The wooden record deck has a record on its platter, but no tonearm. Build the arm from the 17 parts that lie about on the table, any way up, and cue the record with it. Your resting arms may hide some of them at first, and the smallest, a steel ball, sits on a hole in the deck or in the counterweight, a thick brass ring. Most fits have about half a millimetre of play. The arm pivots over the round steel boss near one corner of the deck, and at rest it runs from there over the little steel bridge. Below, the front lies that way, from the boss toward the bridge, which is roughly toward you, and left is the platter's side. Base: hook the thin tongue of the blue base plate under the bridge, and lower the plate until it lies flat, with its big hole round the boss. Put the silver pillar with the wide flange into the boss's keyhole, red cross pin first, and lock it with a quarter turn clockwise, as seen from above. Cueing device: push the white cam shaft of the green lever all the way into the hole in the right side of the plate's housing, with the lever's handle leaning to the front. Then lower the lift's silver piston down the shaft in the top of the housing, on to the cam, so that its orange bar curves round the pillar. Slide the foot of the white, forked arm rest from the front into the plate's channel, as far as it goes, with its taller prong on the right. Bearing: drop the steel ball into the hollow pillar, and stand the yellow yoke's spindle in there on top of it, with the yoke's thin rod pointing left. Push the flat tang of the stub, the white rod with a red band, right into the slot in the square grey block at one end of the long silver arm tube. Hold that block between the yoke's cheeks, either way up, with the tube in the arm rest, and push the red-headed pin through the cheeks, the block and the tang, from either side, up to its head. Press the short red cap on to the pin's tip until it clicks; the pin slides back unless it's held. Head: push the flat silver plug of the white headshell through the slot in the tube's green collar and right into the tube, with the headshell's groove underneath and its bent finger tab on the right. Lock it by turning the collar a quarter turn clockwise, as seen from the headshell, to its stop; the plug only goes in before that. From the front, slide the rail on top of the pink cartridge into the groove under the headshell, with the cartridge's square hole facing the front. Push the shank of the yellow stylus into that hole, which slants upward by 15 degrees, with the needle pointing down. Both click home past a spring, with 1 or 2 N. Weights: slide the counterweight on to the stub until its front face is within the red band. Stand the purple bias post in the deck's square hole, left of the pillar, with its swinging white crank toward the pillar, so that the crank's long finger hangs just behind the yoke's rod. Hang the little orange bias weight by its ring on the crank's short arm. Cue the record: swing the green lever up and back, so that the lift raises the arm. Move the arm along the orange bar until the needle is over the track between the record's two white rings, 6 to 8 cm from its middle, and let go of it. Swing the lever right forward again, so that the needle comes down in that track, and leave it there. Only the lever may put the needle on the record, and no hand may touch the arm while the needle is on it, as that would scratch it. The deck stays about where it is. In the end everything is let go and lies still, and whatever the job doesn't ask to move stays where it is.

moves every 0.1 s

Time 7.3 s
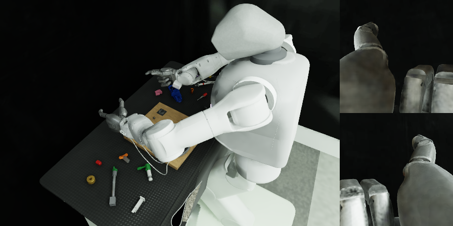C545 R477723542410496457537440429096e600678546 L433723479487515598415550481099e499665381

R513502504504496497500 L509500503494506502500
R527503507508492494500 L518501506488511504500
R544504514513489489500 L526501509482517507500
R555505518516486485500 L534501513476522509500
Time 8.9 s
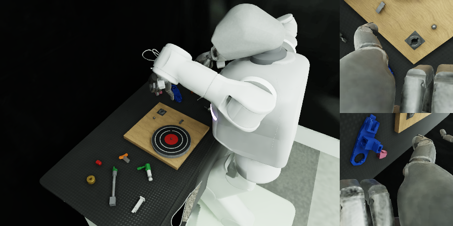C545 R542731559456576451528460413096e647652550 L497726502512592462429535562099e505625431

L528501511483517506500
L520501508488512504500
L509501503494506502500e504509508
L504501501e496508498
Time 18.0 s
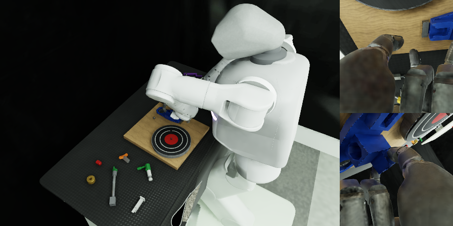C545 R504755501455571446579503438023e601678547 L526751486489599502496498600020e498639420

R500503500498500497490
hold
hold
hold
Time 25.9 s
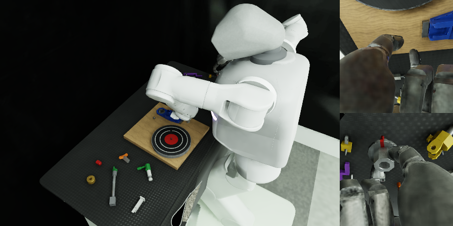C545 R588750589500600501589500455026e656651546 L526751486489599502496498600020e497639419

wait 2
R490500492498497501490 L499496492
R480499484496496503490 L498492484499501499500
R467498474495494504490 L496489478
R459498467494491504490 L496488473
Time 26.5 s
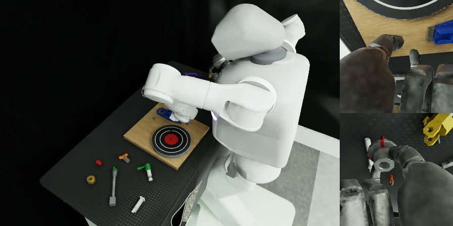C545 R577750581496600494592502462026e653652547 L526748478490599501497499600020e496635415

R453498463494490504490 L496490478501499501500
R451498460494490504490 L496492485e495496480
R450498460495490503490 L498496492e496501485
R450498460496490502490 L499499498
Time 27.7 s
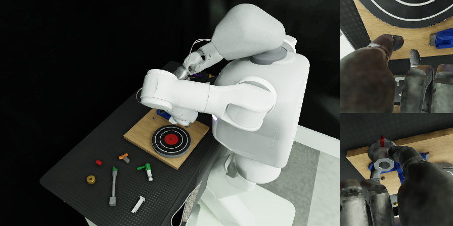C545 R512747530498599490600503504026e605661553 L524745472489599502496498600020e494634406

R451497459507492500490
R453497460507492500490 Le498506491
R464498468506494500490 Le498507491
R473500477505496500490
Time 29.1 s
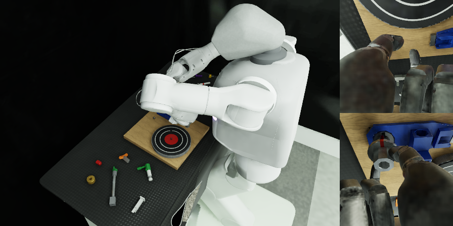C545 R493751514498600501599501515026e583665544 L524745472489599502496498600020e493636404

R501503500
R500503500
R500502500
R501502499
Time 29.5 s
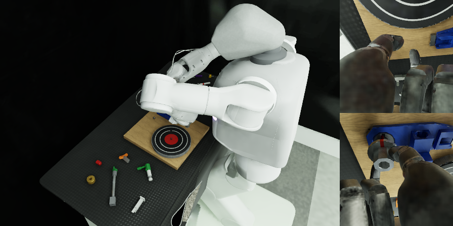C545 R493752514498600501599502515026e582665544 L524745472489599502496498600020e493636404

R501503499
R500504500
R500505500
R500503500
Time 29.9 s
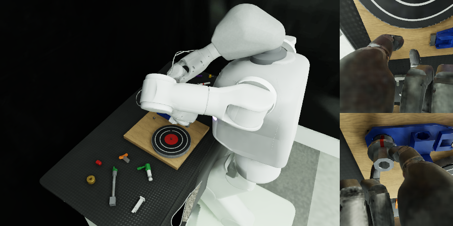C545 R493754514498600501599502515026e582666543 L524745472489599502496498600020e493636404

hold
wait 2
R501505501499500500490
R501509501
R501510500
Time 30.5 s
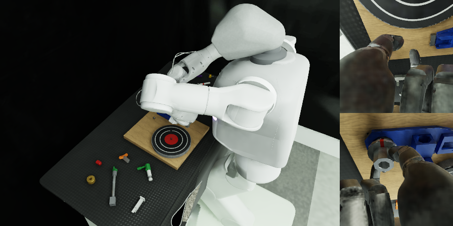C545 R493756514498600500599502515026e582667542 L524745472489599502496498600020e493636404

R500509500
R500507500
R501505500
R500502500
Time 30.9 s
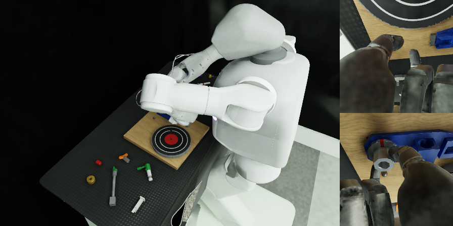C545 R493759514498600500599502515026e581669542 L524745472489599502496498600020e493636404

hold
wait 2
R501501500500506501490
R500500500500513501490
R500500501500515500490
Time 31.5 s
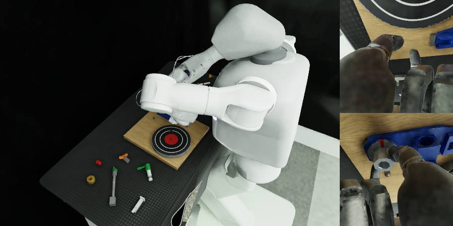C545 R493759514498600500600502502026e582670542 L524745472489599502496498600020e493636404

R500500500500515500490
R500500500500516500490
R500500500500516500490
R500500500500515500490
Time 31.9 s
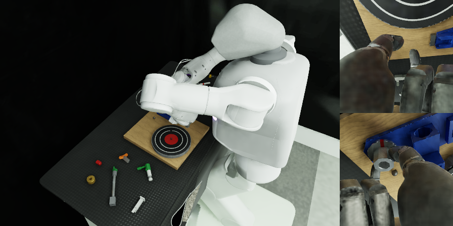C545 R493759514498600501598502478026e584672542 L524745472489599502496498600020e493636404

R500500500500513500490
R500500500500509500490
R500500500500506500490
R500500500500505500490
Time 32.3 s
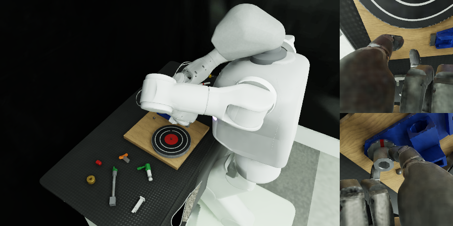C545 R493759514498600501594502466026e584674541 L524745472489599502496498600020e493636404

R500500500500505500490
R500500500500503500490
hold
hold
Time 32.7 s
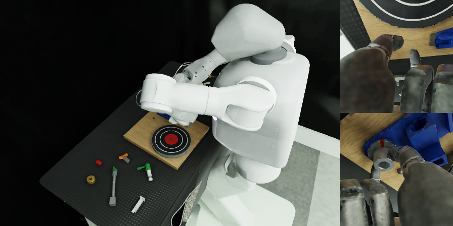C545 R493759514498600501593502463026e584674541 L524745472489599502496498600020e493636404

hold
R500500500500500500518
R500500500500500500518
R500499500500500500515
hold
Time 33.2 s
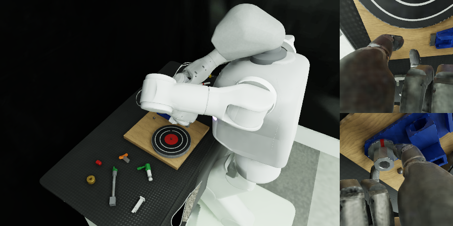C545 R493759514498600501593502463038e584674541 L524745472489599502496498600020e493636404

hold
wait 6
R500493500
R501486500
R500483501
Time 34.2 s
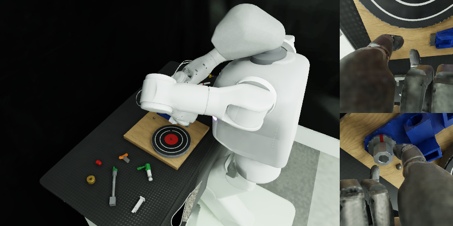C545 R493755513498600501593502463039e585672542 L524745472489599502496498600020e493636404

R500483500
R500490500
R500497501
hold
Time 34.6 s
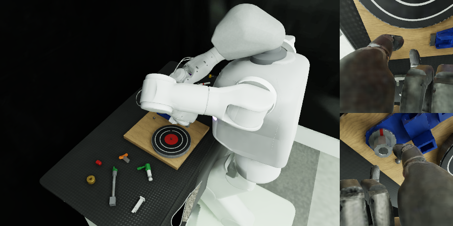C545 R493751514498600501593502463039e586670544 L524745472489599502496498600020e493636404

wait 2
R500496500502493500500
R501492499503485501500
R502489500504475502500
R502488500506467502500
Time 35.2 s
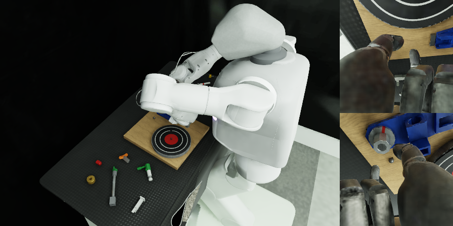C545 R494748513495600506600505492039e586665546 L524745472489599502496498600020e493636404

R502489500507464502500
R502490500507462502500
R502493499507461502500
R502496499507461502500
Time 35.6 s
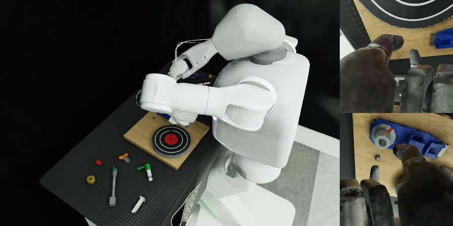C545 R495745513487599511587506549039e583658546 L524745472489599502496498600020e493636404

R501499499507461502500
R500501499507461503500
R500504499506465502500e474487483
R499506500506469501500e472487480
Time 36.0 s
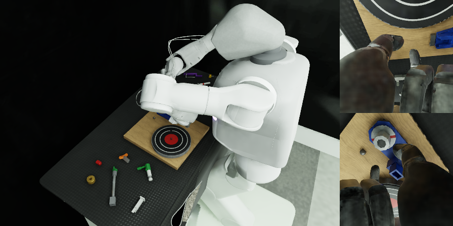C545 R495746513478597511547501588039e575654541 L524745472489599502496498600020e493636404

R495509499503481502500
R496517500501493501500
R499512500
R500503499e494496495
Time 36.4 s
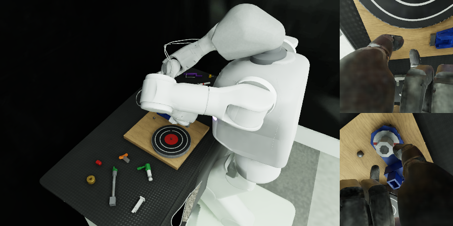C545 R494750513475596510536500593039e570656536 L524745472489599502496498600020e493636404

Re495494496
hold
hold
hold
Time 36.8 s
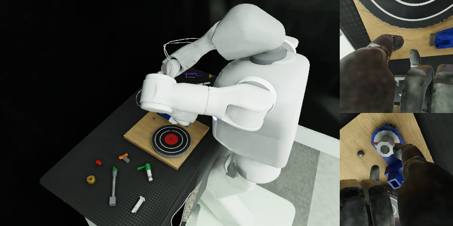C545 R494750513475596510536500593039e569655536 L524745472489599502496498600020e493636404

hold
hold
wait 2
R498509501
R496519502
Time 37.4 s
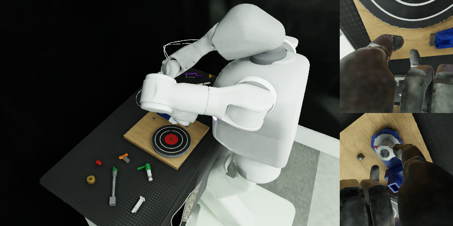C545 R493753514475596510536500593039e568656534 L524745472489599502496498600020e493636404

R498518500
R499513499e488503486
R498509500e487498486
R496505499
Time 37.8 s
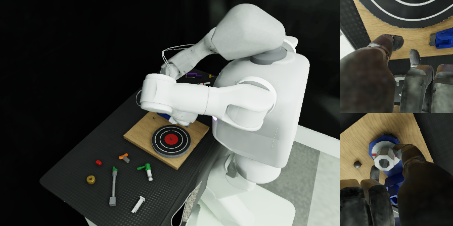C545 R492758514475596510536500593039e564659530 L524745472489599502496498600020e493636404

R499503500
hold
hold
hold
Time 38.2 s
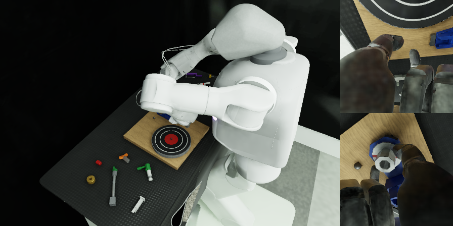C545 R492759514475596510536500593039e564659529 L524745472489599502496498600020e493636404

R500500500500499499460
R500500500500499499460
R500500500501500500479
R500500500501500500479
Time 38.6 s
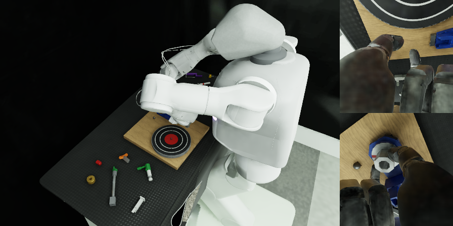C545 R492759514476596510536499593025e564659529 L524745472489599502496498600020e493636404

R500500500500500500479
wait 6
R500500500500507500490
R500500500500514500490
R499500501500516501490
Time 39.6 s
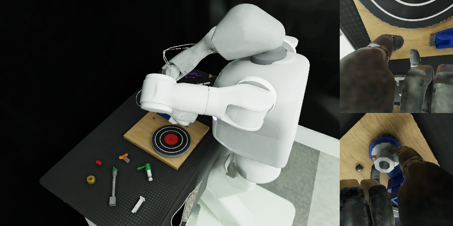C545 R492759514477596514548499588025e565657531 L524745472489599502496498600020e493636404

R499500501499516501490
R499500500499517501490e501489503
R499500500500518501490e500489502
R499499500500517500490
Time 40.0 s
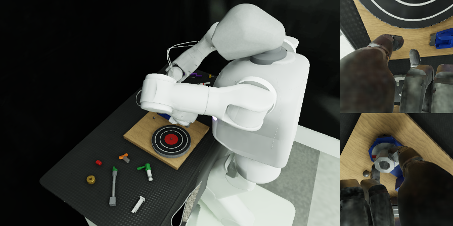C545 R492759515480596518566500575025e566654533 L524745472489599502496498600020e493636404

R499499500500517500490
R500500500500517501490
R500500500500517501490
R499499500500517500490
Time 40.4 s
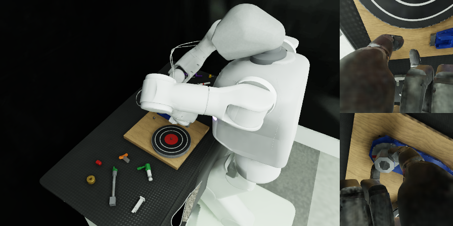C545 R493759515486596523585499553025e567652535 L524745472489599502496498600020e493636404

R499500500499517500490
R500500500499517501490
R500500500500517501490
R499500500500516500490
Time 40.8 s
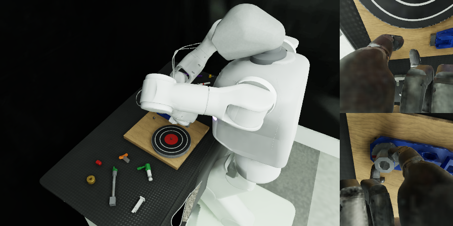C545 R493759515492596526596500529025e568653536 L524745472489599502496498600020e493636404

R499499500500515500490
R500500500500511501490
R500500500500507501490
R499499500500506500490
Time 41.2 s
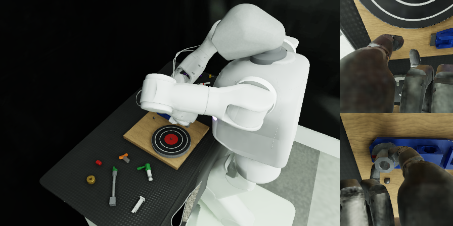C545 R493759515496596527599500514025e569654536 L524745472489599502496498600020e493636404

R499500500500505500490
hold
hold
hold
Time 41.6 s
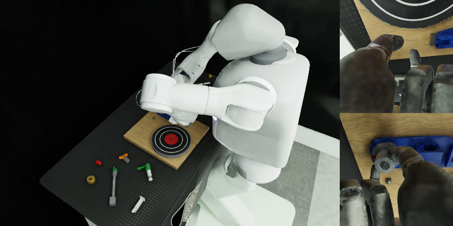C545 R493759515497596527599500511025e569654536 L524745472489599502496498600020e493636404

hold
R500500500500501501520
R500500500500501501520
R499499500499500500514
hold
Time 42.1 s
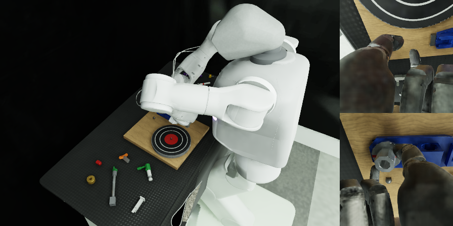C545 R493759514497596527599500511039e569654536 L524745472489599502496498600020e493636404

hold
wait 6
R500494498 L493501489502492497500
R501487496 L486501479503485495500
R505482501 L477502466504476492500
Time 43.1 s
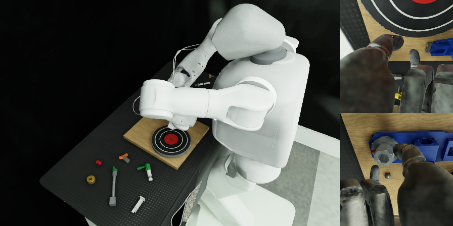C545 R493756513497596526599500511039e569652536 L521745468493600503485496599020e492636398

R509480505501500500500 L471503457505469489500
R522484520502499501500 L467504450506466487500e511511427
R533488533 L465504448507464486500e519510425
R534490535 L465504446507463486500
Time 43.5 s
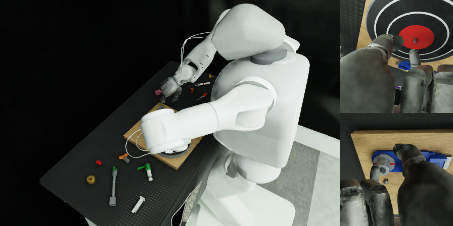C545 R504748523496596528599501512039e579644544 L506747445510598515433496574020e498640366

R531491532499501500500 L464503446506463487500
R523493524 L464503447506463487500
R516495517499502500500 L464503447507464487500
R508498508 L468503452506467488500
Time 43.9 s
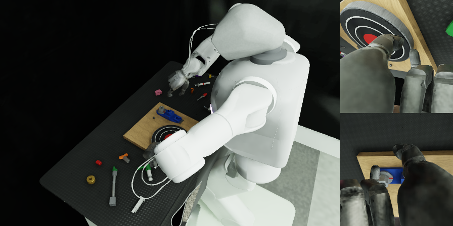C545 R513746531497596526599501511039e588640550 L490748422517593532404508528020e509640347

R502500502 L471503457505470489500
L479502468504478492500
L486501478503485495500
L492501489502493498500
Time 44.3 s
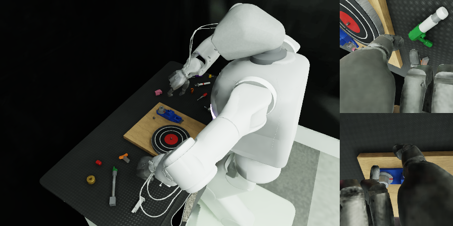C545 R513746532497597526599501510039e589640550 L482749410516589542402518500020e515640341

L498500497
hold
hold
hold
L494513500499494497512
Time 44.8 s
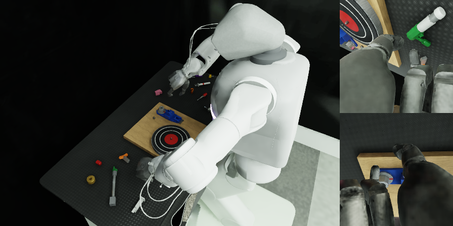C545 R513746532497596526599501510039e589640550 L481750409516589542402519497022e514640342

L489525499499488494512
L490527500500488493506
L491525500501489494500
L495513500500495497500
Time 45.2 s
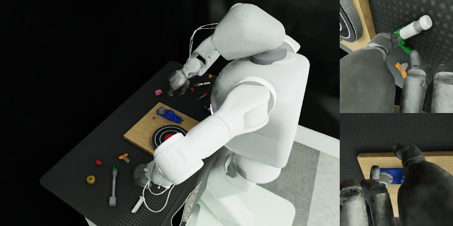C545 R513746532497596526599501510039e589640550 L477760409516588545406527481030e507645350

L500503501
hold
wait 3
L502508504
L503516508
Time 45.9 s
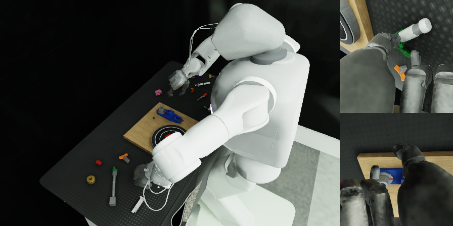C545 R513746532497596526599501510039e589640550 L477763410516588545406527481030e506647352

L504515508
L503511506
L502507505
L501505504
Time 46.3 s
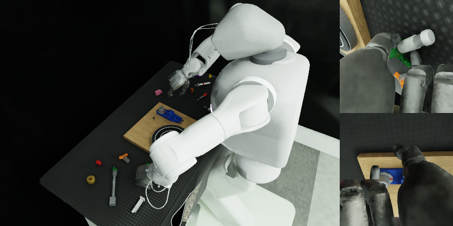C545 R513746532497596526599501510039e589640550 L478767412517588545406527481030e504650355

L500503501
L501501500
L500500500
hold
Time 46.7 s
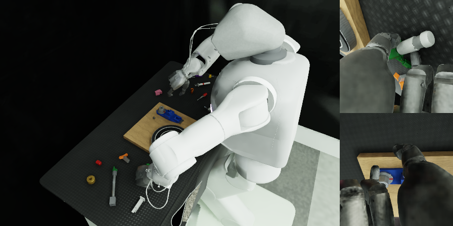C545 R513746532497596526599501510039e589640550 L478768412517588545406527481030e504651356

L501500501501500500490
L501501501501500500490
hold
hold
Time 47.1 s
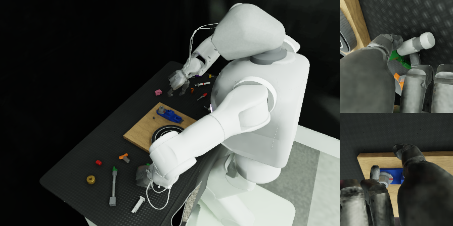C545 R513746532497596526599501510039e589640550 L478768412517588545406528481022e504651356

hold
hold
L500500501500500500479
L500500501500500500479
L500501500500500500487
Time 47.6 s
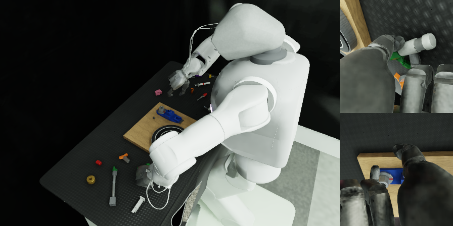C545 R513746532497596526599501510039e589640550 L478768413516588545406527481017e504651356

L500500500500500500487
L500500500500500500487
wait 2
L500496500
L500491500
L500485499
L500481499
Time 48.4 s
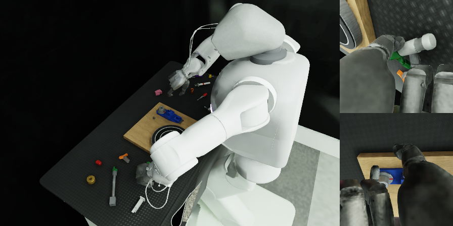C545 R513746532497596526599501510039e589640550 L479763413517588545406528481017e505648353

L498481500
L498483500
L499491500
L499498500
